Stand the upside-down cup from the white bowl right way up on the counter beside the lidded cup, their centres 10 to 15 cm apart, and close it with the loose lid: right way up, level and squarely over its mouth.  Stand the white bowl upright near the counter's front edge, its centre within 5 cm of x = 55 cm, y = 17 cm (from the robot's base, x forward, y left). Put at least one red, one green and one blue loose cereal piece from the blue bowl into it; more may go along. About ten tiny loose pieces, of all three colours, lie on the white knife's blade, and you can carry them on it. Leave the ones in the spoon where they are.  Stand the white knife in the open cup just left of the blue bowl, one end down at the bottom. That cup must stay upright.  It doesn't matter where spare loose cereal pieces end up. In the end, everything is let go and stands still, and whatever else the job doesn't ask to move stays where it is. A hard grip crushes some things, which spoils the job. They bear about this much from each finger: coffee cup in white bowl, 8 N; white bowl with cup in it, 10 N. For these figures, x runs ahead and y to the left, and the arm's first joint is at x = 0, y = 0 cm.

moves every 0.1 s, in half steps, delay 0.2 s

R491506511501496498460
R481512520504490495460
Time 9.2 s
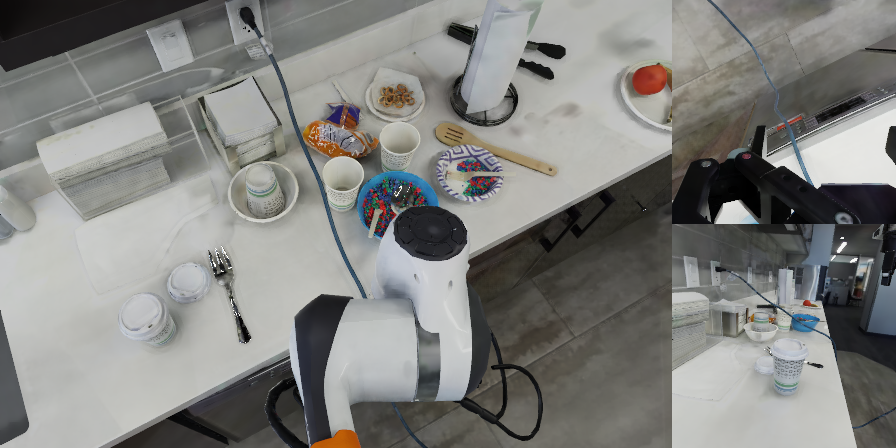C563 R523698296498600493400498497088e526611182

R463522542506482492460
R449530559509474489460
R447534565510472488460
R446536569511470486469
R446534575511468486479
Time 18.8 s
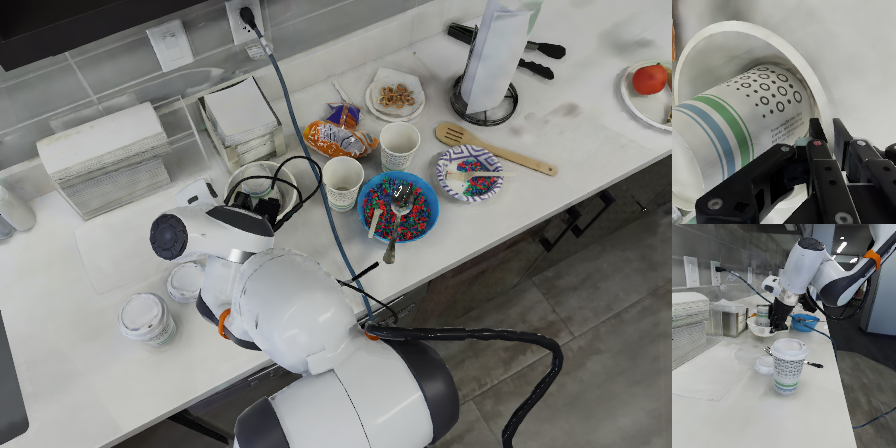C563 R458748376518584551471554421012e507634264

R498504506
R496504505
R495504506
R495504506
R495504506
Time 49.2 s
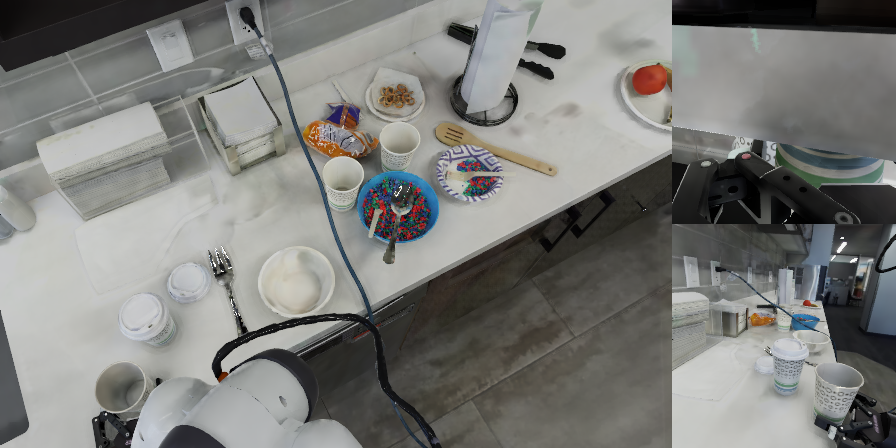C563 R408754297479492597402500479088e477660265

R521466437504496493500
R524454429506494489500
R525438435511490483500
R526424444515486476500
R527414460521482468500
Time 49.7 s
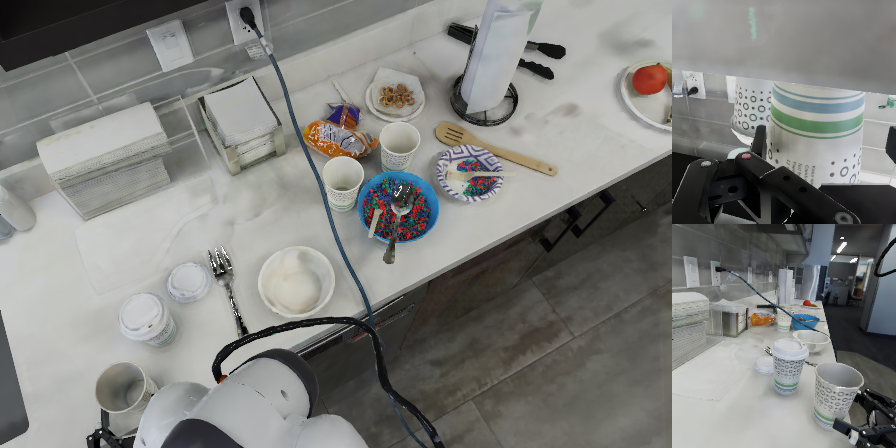C563 R408749288478491597403503478088e478660266

R529404474526478462500e535380448
R531400484529476459500
R529400487528474456500
R526404488530472455500
R524404486529470452500
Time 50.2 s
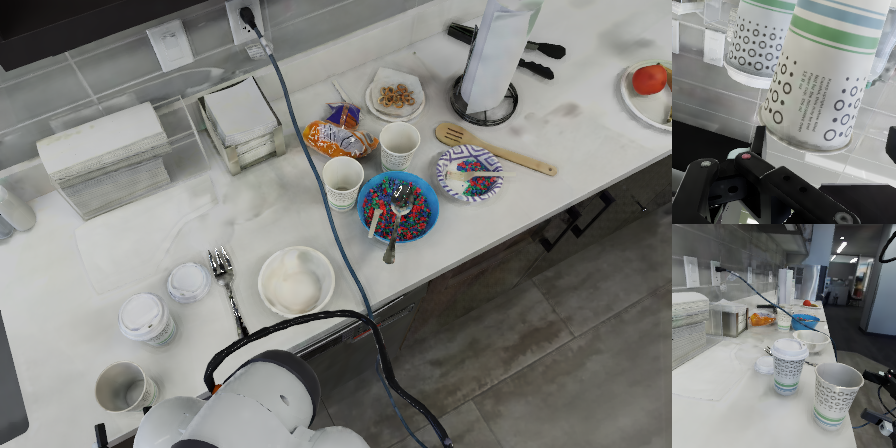C563 R411737281467484593407525471088e481649261

R525408489526472456500e575342368
R525410492523476459500e583346348
R526414500511486470500
R528420510501496480500
R529432524485510493500
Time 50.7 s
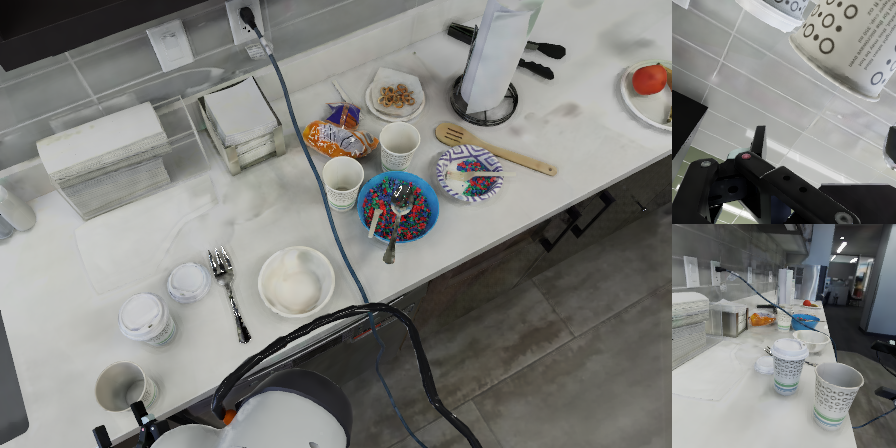C563 R412724280450482585422551464088e490629248

R530442533475520502500
R529448537465526510500
R525452542460530517500
R521452543459534521500
R520450542458534525500
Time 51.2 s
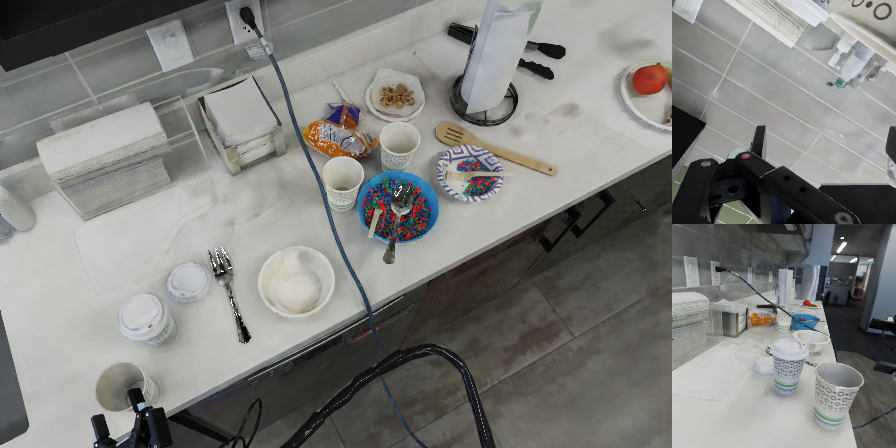C563 R414717283454494589423552464088e501615229

R517454540458536525500
R517456540456536526500
R517456540457536524500
R514456540457536524500
R512456539457534524500
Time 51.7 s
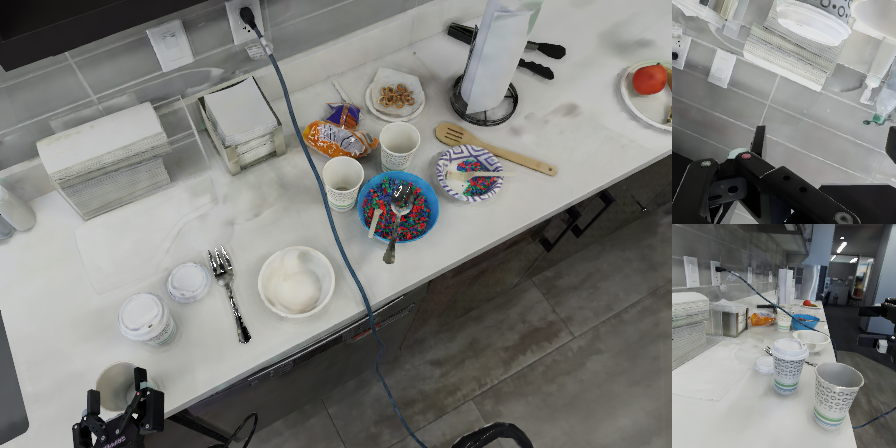C563 R417712292475517595411535471088e508610211

R508460538455534523500
R507464539455534523500
R505470541455534523500
R503484547455532523500
R502496551454530524500
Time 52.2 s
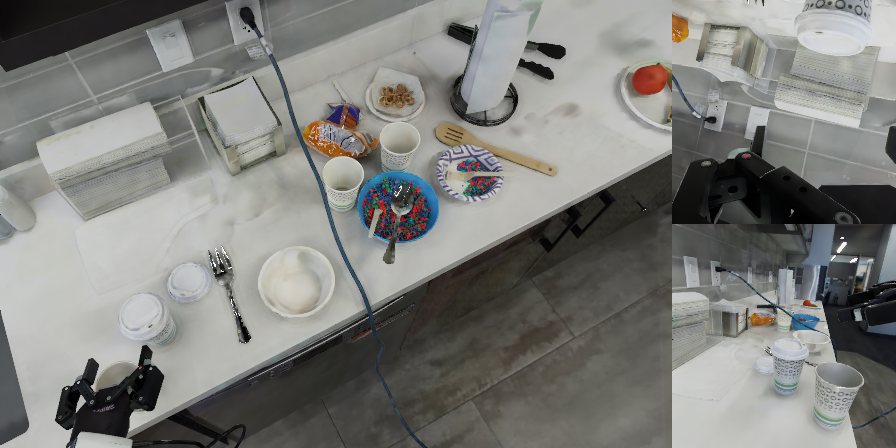C563 R420707300494540592403520485088e511609206

R500512557451530525500
R496526564450530523500
R491534568448528525500
R487540569448528525500
R486540571448528525500
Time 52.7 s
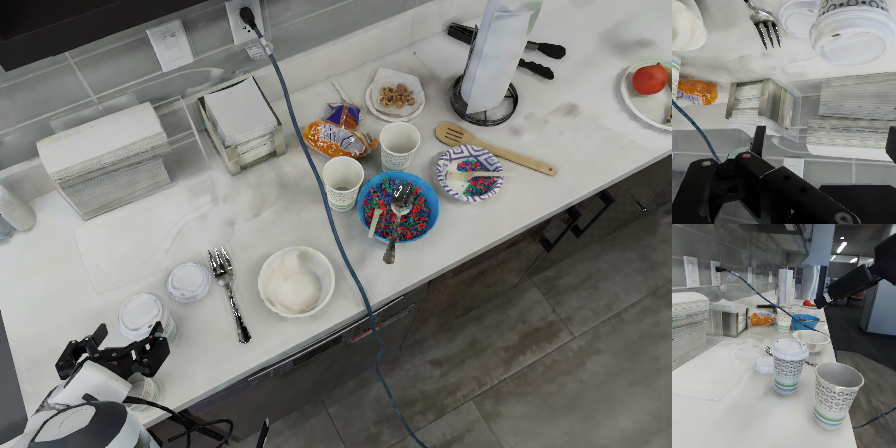C563 R423707311506562578400509501088e511609212

R484538570448528525500
R481536570448528525500
R481536570451530525500
R483534571451532522500
R484536570451532522500
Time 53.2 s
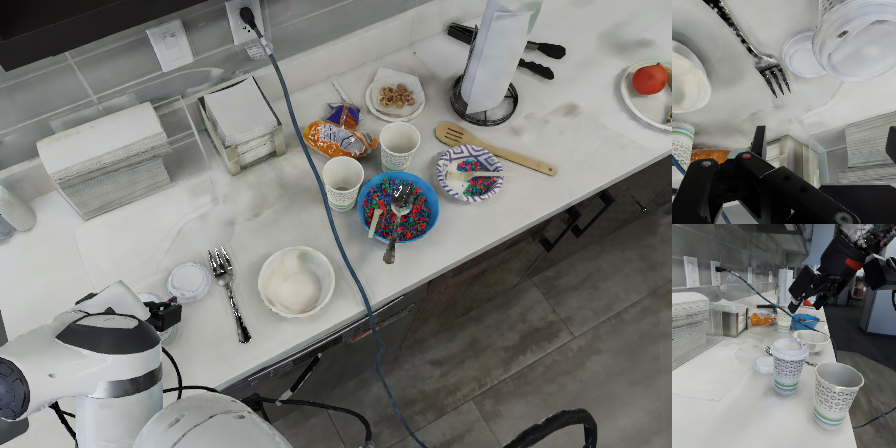C563 R425715325510583554401501516088e510612229

R484544567451532522500
R482554566451530522500
R479542545463522516500
R477550538467520515500
R476558529471520513500
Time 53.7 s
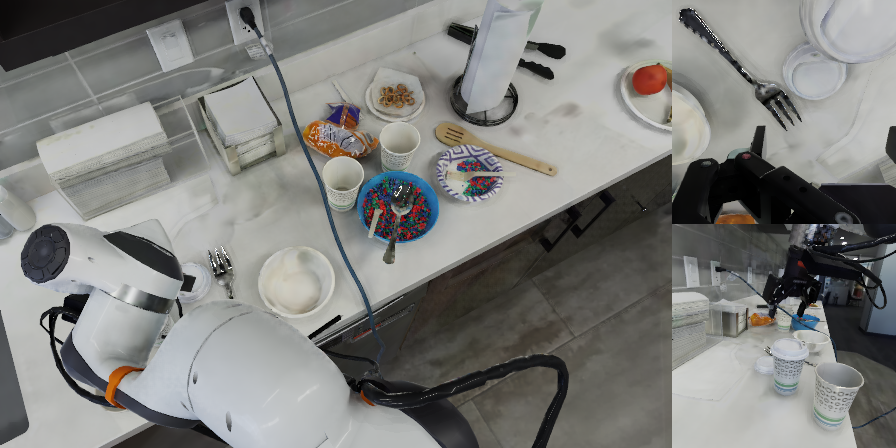C563 R427724338508596528406498533088e509620248

R477560528471520513500
R479540519478516511500
R480536518480514509500
R481530513482514509500
R483526512484514507500e481530523
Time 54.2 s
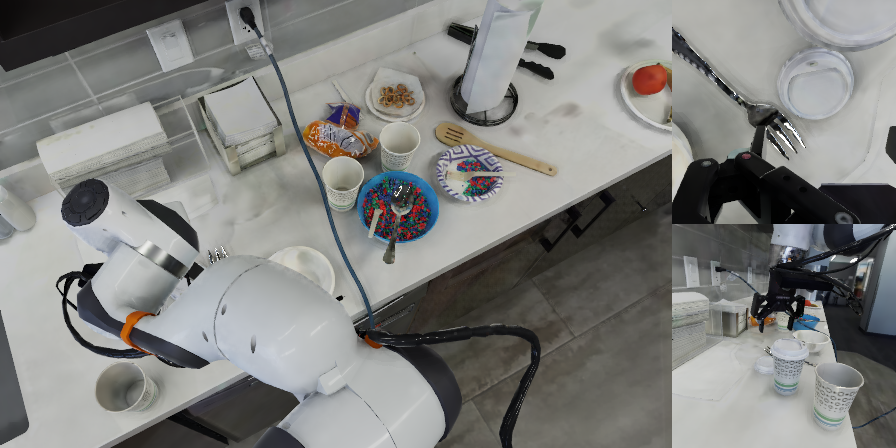C563 R427736345505599513409499541088e509630261

R484522510486512507500e481526520
R484518507488512505500
R480512502489510504500
R479508501490510502500
R478504498492508504500
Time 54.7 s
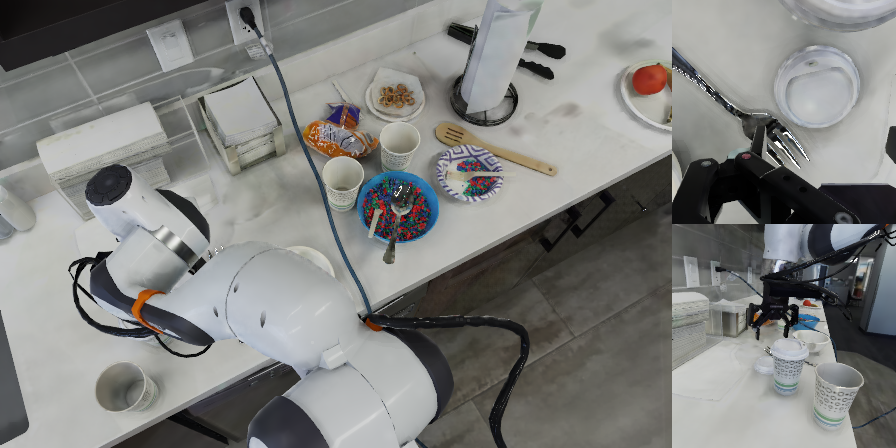C563 R427742348502600506410499545088e508636266

R480504499492508504500
R480504499492508504500
R483500499493508502500
R483496496495508503500
R481492495496508502500
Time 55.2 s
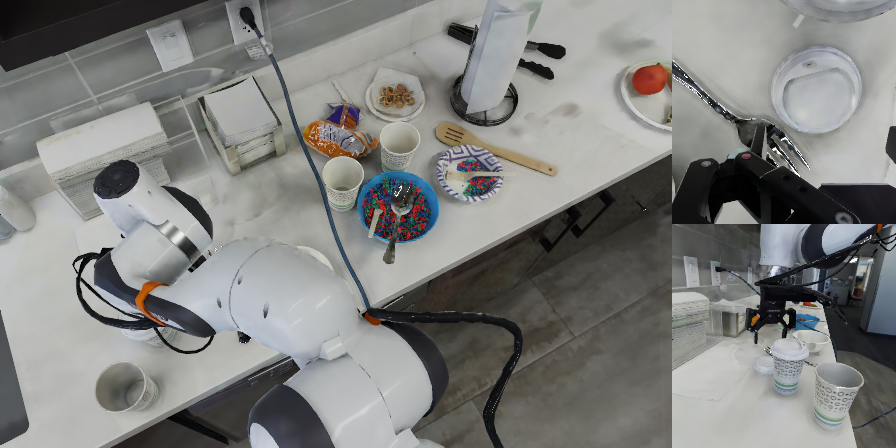C563 R427746349501600502411500546088e508639269

R481488492496506502500
R481486492496506502500
R482488490496506502500
R485488493
R493492496
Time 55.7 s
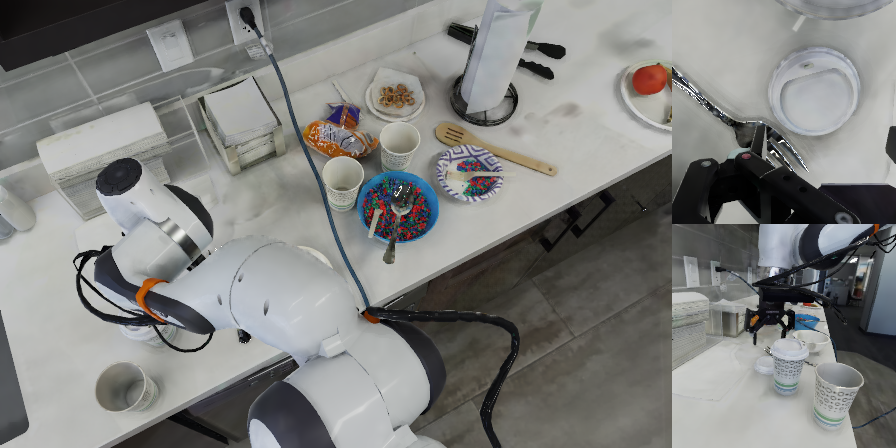C563 R426747349500600501412500547088e507640270

R500494497
R504496498
R506498499
R506498499
R504496498
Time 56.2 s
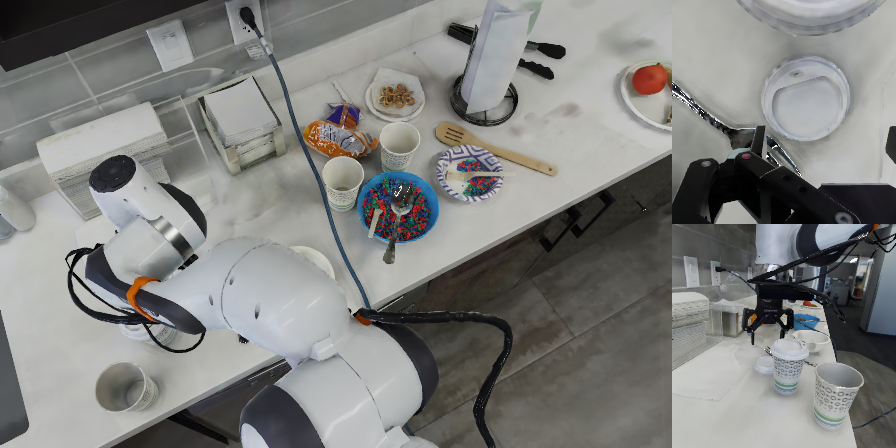C563 R424746349500600499413500549088e506640269

R503496497
R503496497
R503498497
R503500497
R503502497
R503502497
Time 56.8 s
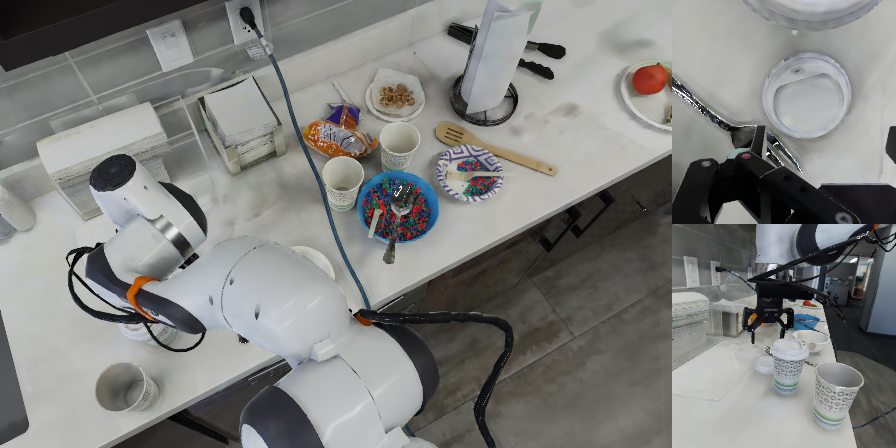C563 R424745349500600500413500549088e506640269

R503502497
R502514494500498500500
R502524494500496500500
R502550494500490500500
R503570497502486501500
R499580504503484503500
R494582511505486504500
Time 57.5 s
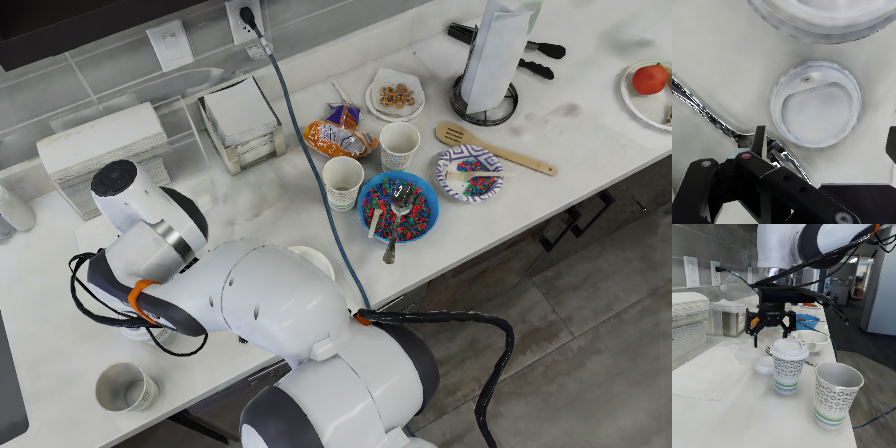C563 R425747347501600498412502548088e506640269

R490574515506488502500
R488564518506490502500
R486550520507492504500
R485540519507492504500
R485528519507494504500
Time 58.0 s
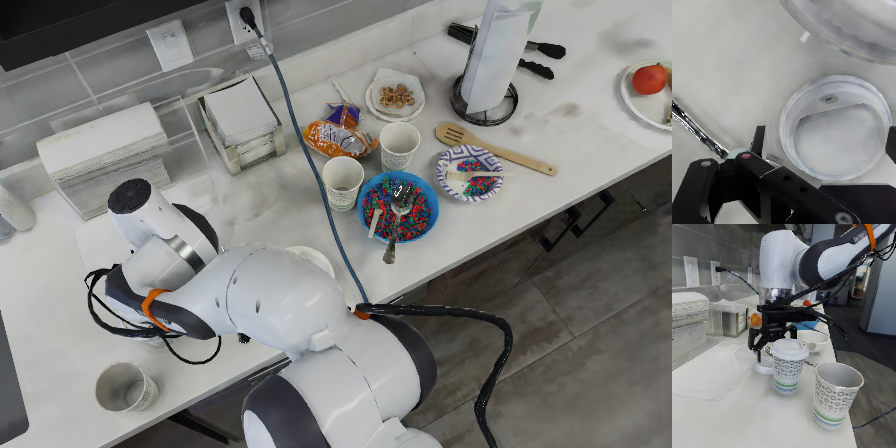C563 R427760345502600497410503544088e506644272

R486522517506494502500
R487522515506494502500
R487522515506494502500
R487522515506494502460
R487522515506494502460
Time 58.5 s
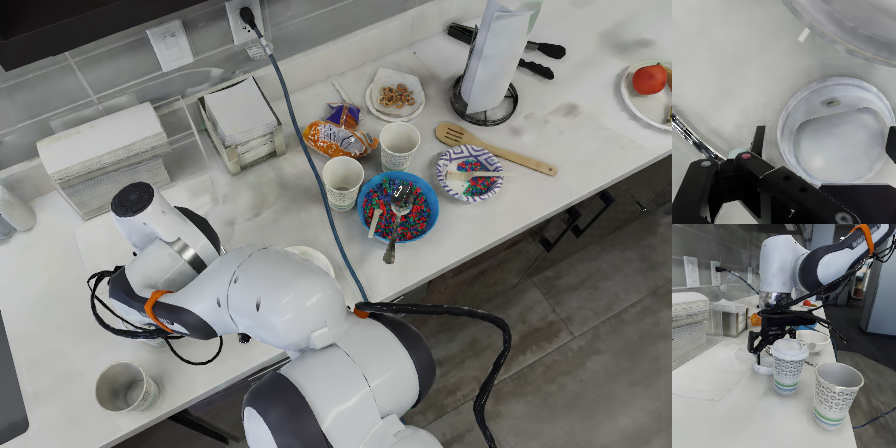C563 R427761345501600497410502544088e505645272

R491522514504494501460
R499526507501496498460
R504532501500498497460
R504534498497498497460
R504538495497498497460
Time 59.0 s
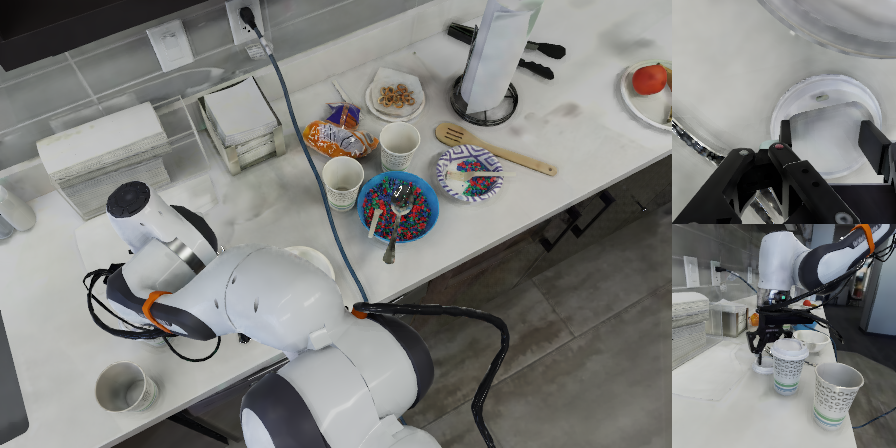C563 R425759348499600501409499542050e505645272

R502540494496498499464
R502542494496498499474
R501542493496498499484
R501542493496498499494
R499542492
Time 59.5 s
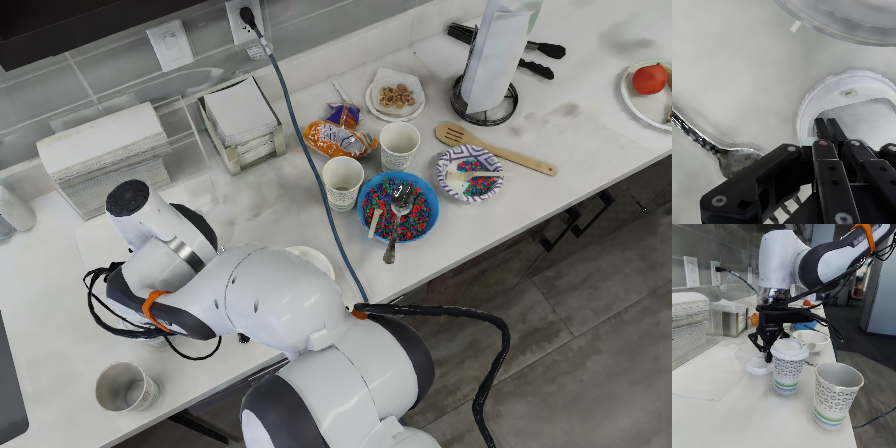C563 R425759348500600502409499542005e505644272

R499542492
R499542492
R499542492
R499542492
R499542492
R499542492
R499532492
R499522492
R499502492
R499480492
R500472490
R502464491
R501466493
R502468494
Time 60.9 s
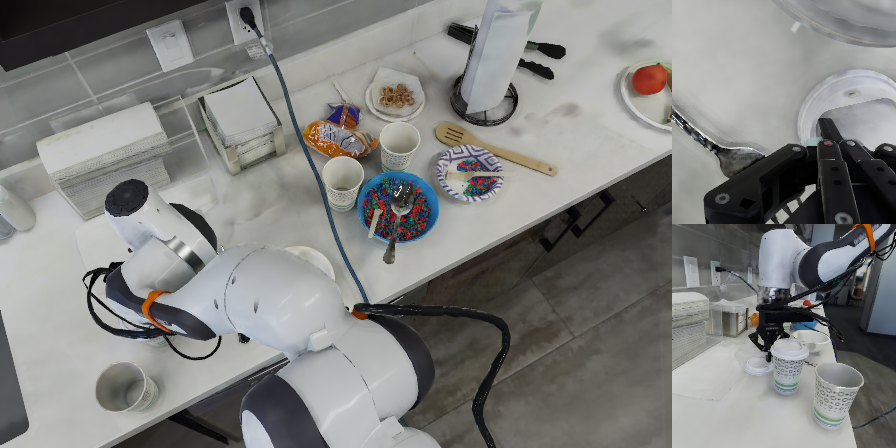C563 R425758348500600502409499542000e505644272

R502474494
R501478493
R501480493
R501480493
R499482494
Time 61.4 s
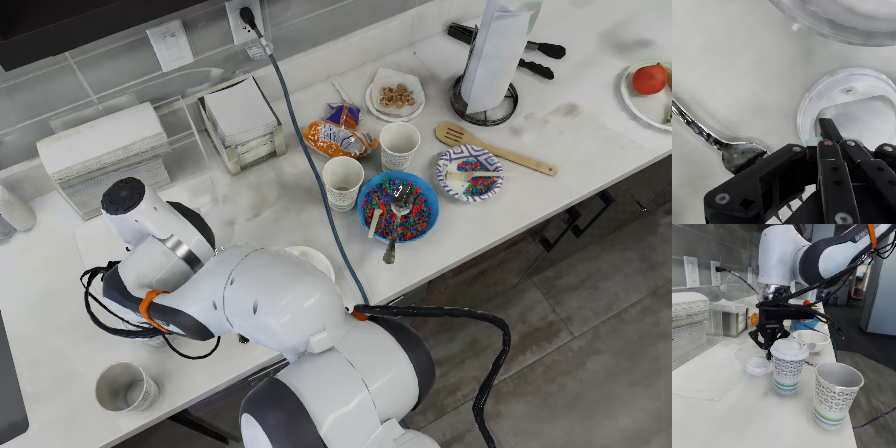C563 R425756348501600502409500542000e505643271

R501486496
R501494498
hold
hold
R500504500
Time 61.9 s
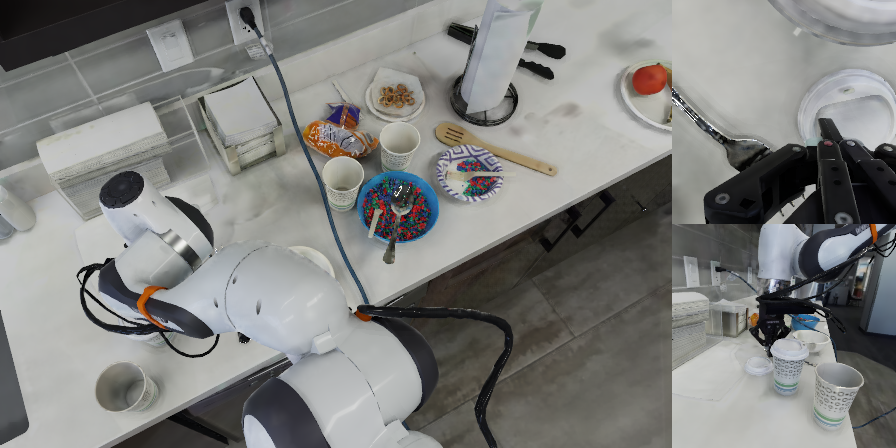C563 R425754347500600500409500541000e506642271

R498504499
R498504499
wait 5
R497504500500492500540
R495502503500486500540
R492502506500472500540
R490500510500460500540
R486500514500452500540
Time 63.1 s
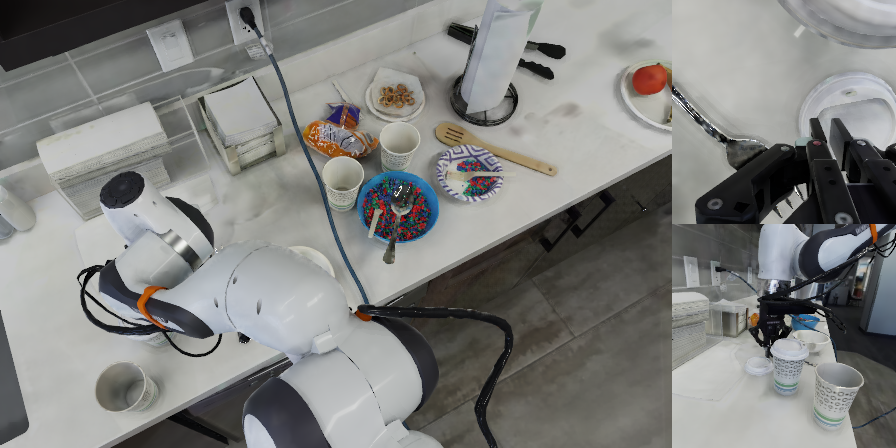C563 R425754347501600500407501537017e506642271

R486498520502450501540
R487500525503448500540
R488500527504448498537
R488502527504446498527
R487502528504446498518
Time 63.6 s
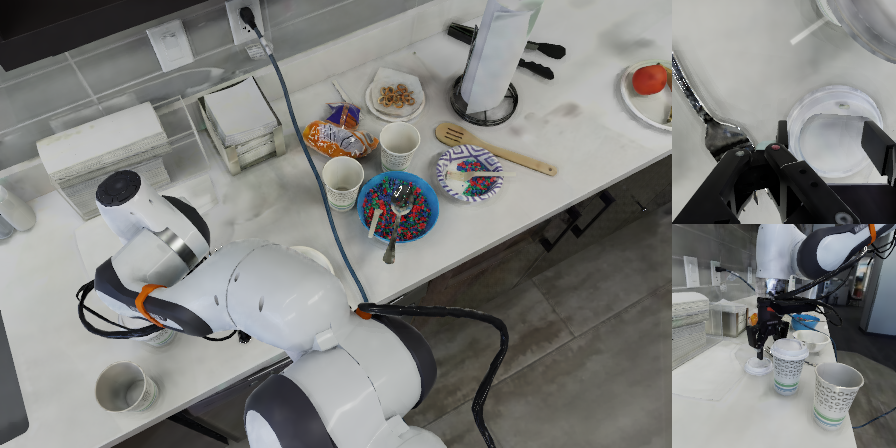C563 R423753347500600498400500509063e506644272

R487502528504446498509
R489502530503446500500
R489506530503450500500
R490512528504454498500
R494526526504466498500
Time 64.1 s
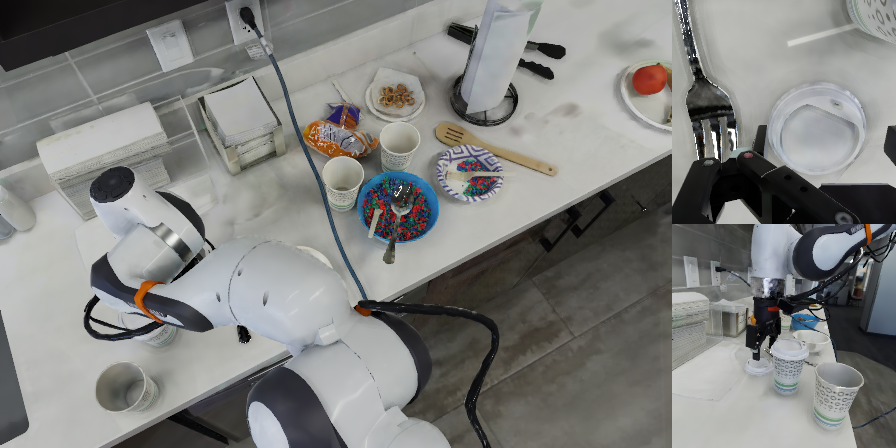C563 R420753348500600498403499475086e506647274

R495536522504480498500
R498538522504488498500
R497536523504494498500
R494530523506496499500
R494526523507498501500e486518504
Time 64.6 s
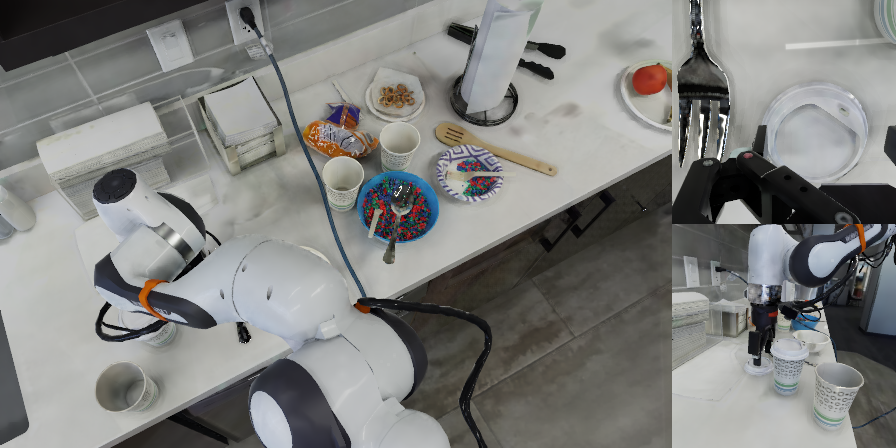C563 R420758348500600497409499459086e505651276

R494522523507498501500e485516503
R492516525508498499500
R492518522508498499500
R491518521508498499500
R489516522507498501500
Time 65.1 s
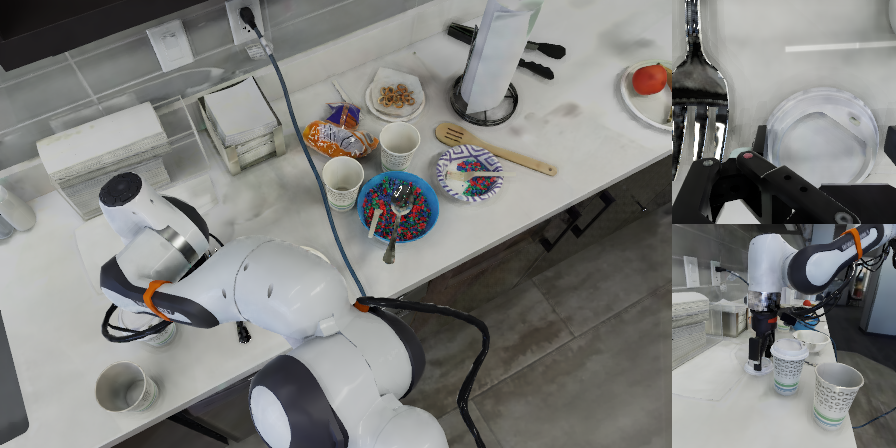C563 R420762349500600496409499458086e505653277

R491512524507498501500
R491510524507500501500
R492506525508500499500
R491506524508500499500
R491506524508500499500
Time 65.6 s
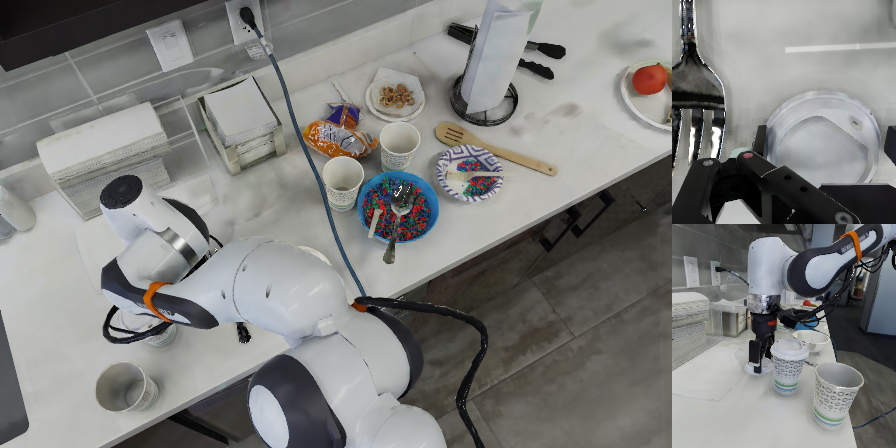C563 R420763348500600496409499458086e505654277

R492506519507500501500
R494504513
R498502509
R503502505
R503502503
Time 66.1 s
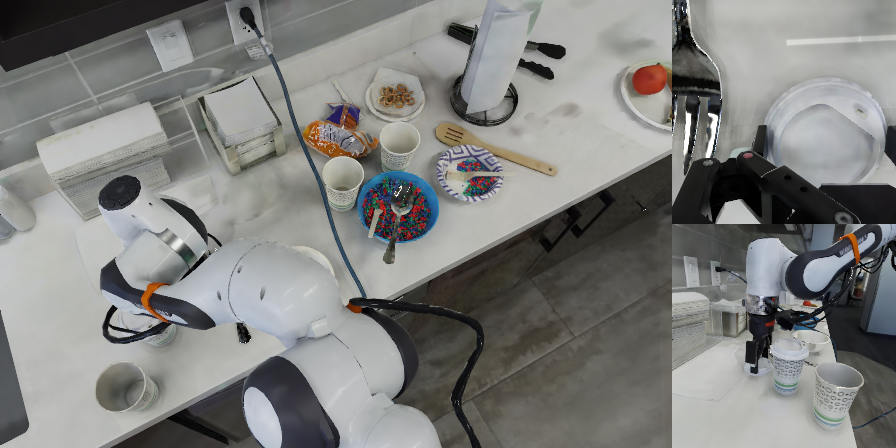C563 R419764351500600499409499457086e503655277

hold
hold
hold
R501500498500500500460
R501500498500500500460
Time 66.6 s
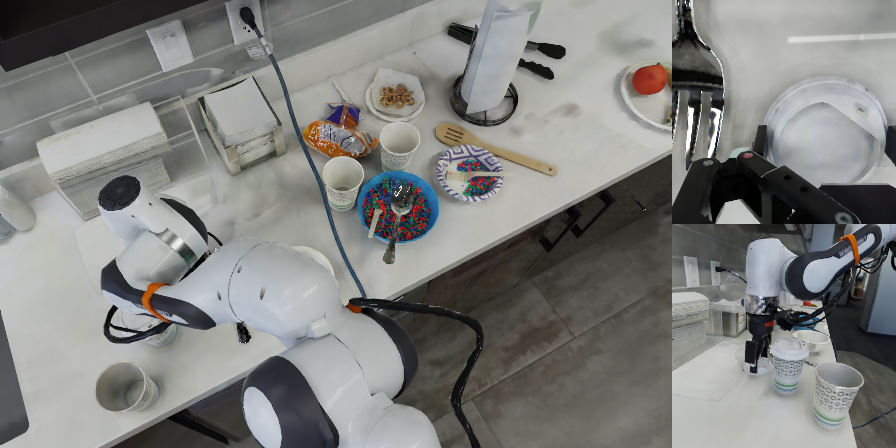C563 R419764352500600500410500457086e503655277

R503500497500500500460
R501502496500500500460
R502502494498500499460
R502502494498500499460
R502502494
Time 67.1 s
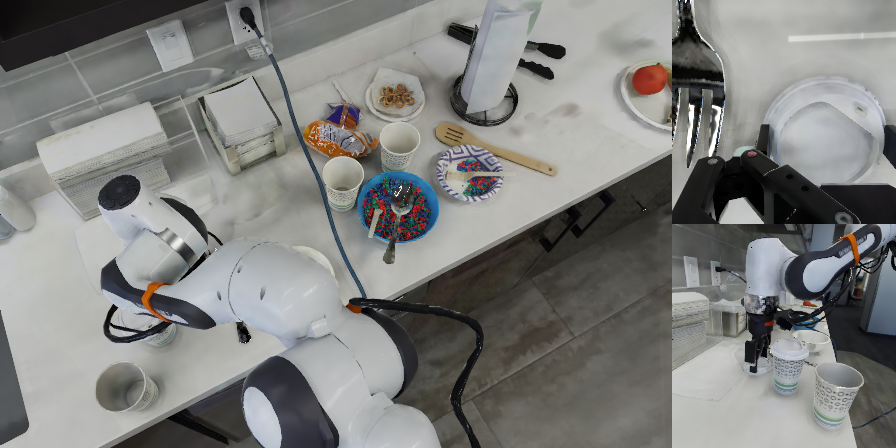C563 R419764352500600500410500457083e503655277

R502502494
R502502494
R502502494
R502494494
R502484494
R502462494
R504442495
R505434497
R507432498500500500460
R507444501500502500460
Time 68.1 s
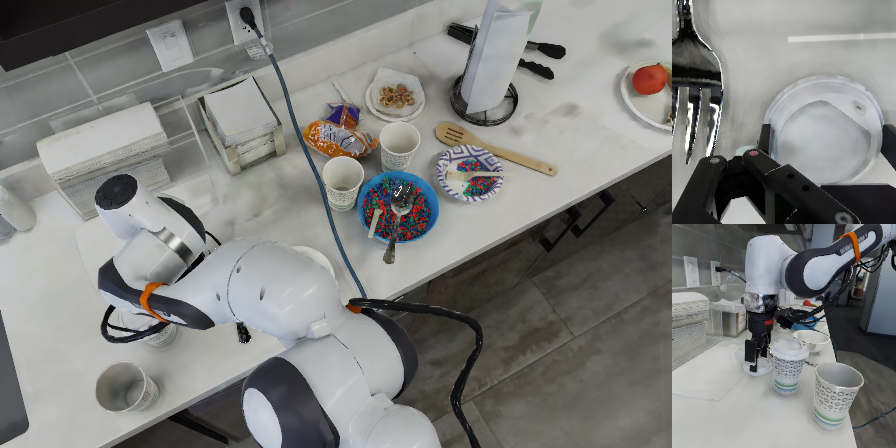C563 R418762351500600500410500457080e503654277

R507458498497502500460
R509470495497502500460
R507474495
R507474495
R507474495
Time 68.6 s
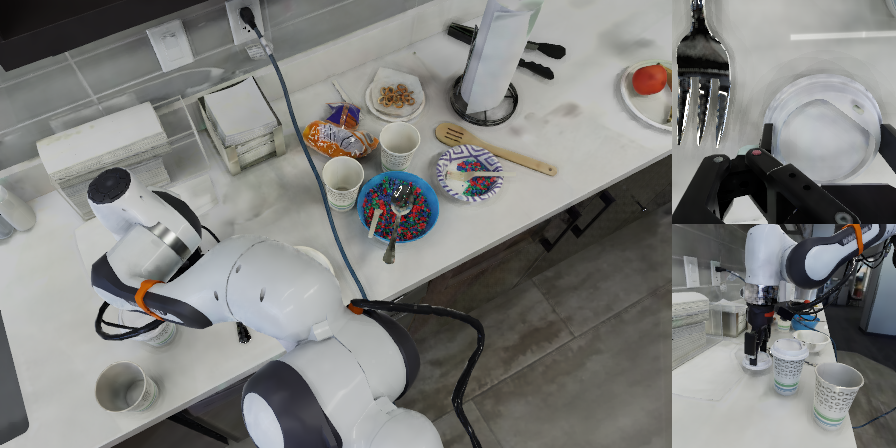C563 R418757352501600501410501457078e503652276

R505476494
R505482494
R502490494
R502498494
R500502497
hold
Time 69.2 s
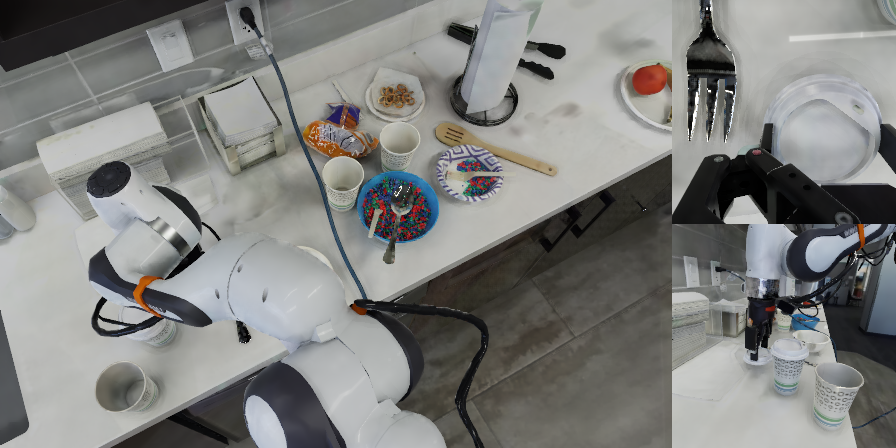C563 R419754352500600500409500458078e504650275

hold
hold
hold
hold
hold
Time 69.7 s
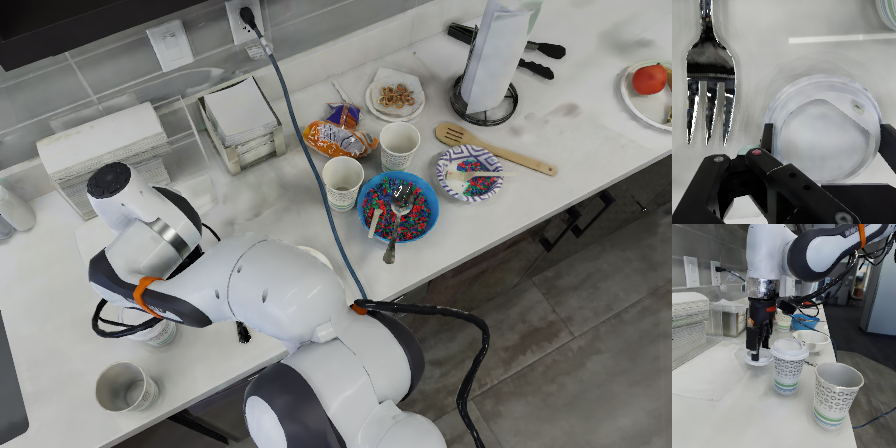C563 R419754351500600500409500458078e504650275

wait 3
R497490503
R497478503
R497446503
R499416504
R500380503500498500490
R503356503
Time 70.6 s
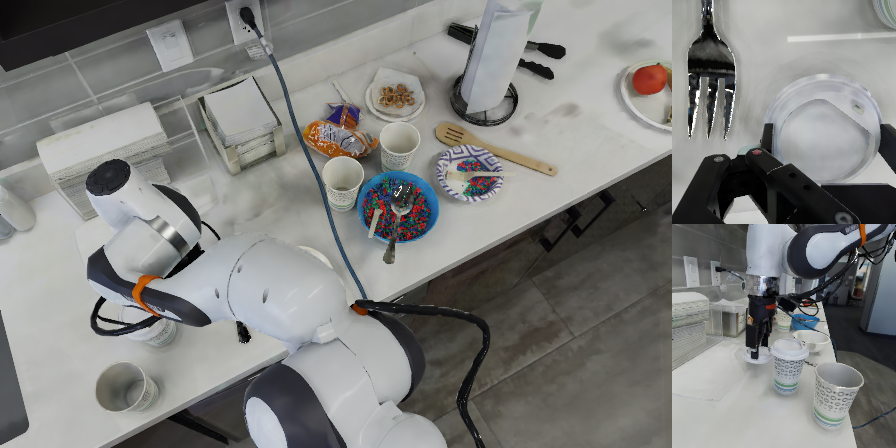C563 R419751352500600500409500458078e505648274

R500358490500496497490
R499370476500494497490
R491410448500490497490
R485444428500488497490
R491474433500490497490
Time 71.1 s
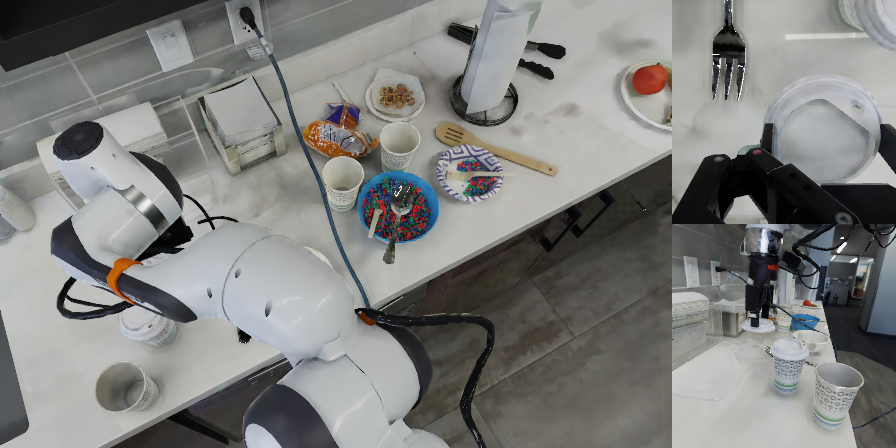C563 R417727350499600500411499455078e506641269

R494496422498490496490
R496506417500490497490
R493510411501488498490e508450452
R495506434503492500490e506458458
R496504432506492499490
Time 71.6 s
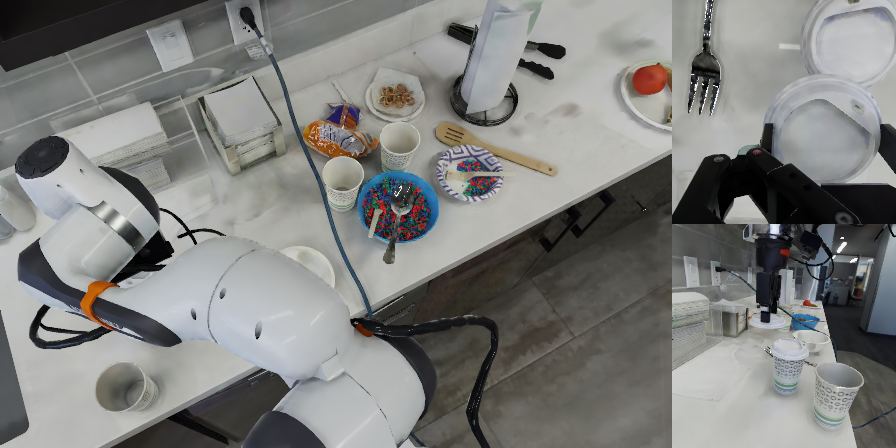C563 R413722337500600498414499448078e506634264

R492504428506490499490
R485506418506488499490
R488502436506490499490
R488502433507490501490
R485502430506492502490
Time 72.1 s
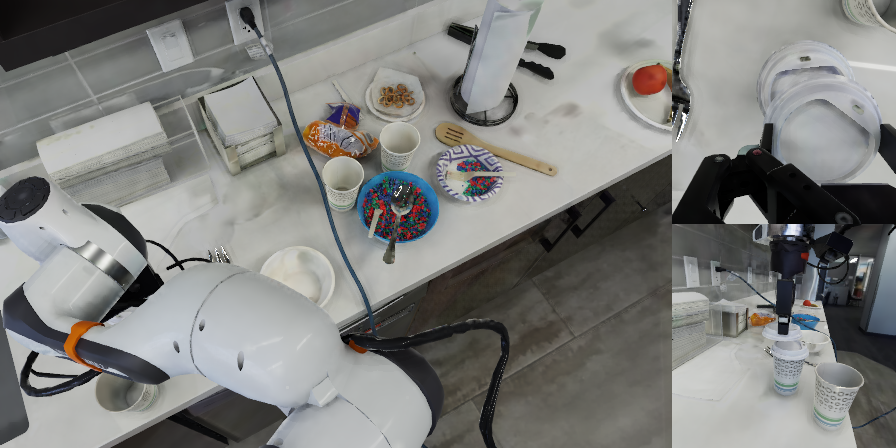C563 R410724322501600497418499442078e507629258

R483502424506490502490
R487500437504492501490
R489498447506494502490
R490498455506496502490
R491498461506498502490
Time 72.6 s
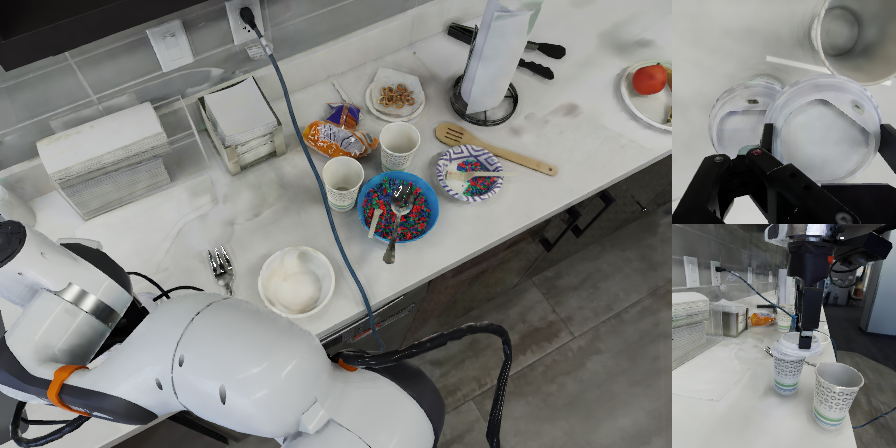C563 R407726309501600498423499436078e506625253

R491496467506498502490
R490496471
R489494478506500502490
R490494481
R488492483
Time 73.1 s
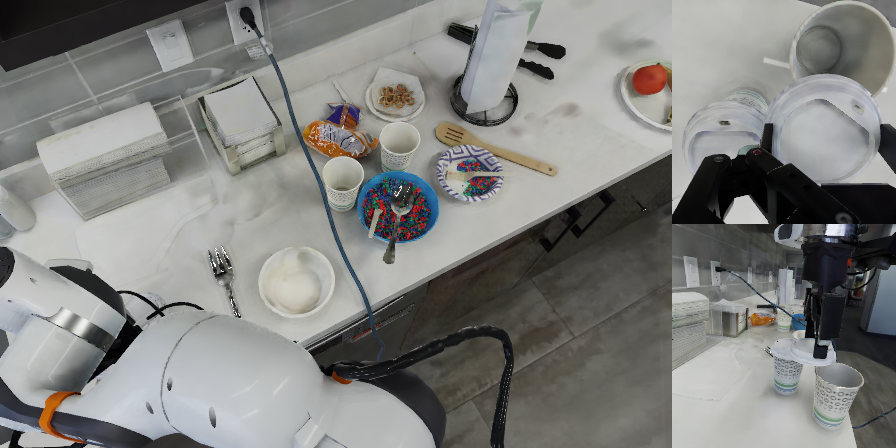C563 R405727301501600498426500433078e506623251

R488492483505502504490
R488492483
R490492487
R491492492505502504490
R491492498506502502490
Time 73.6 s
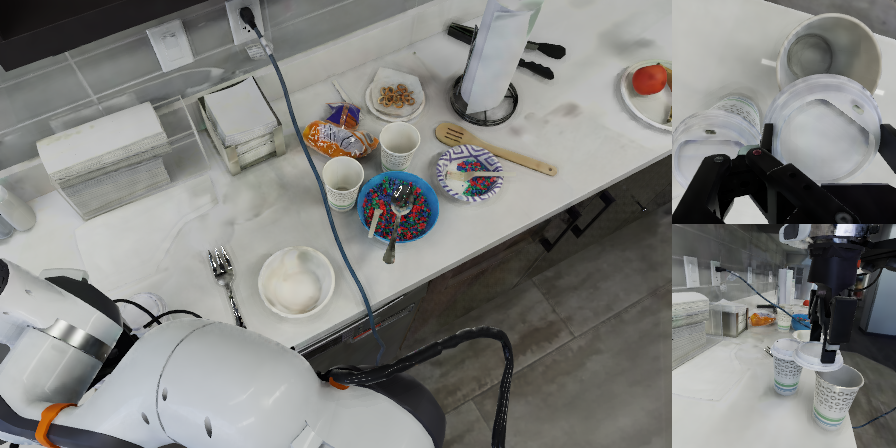C563 R405727298501600498427500432078e506622249

R492490501505502504490
R492490501505504504490
R492490501505504504490
R494492501
R498494499
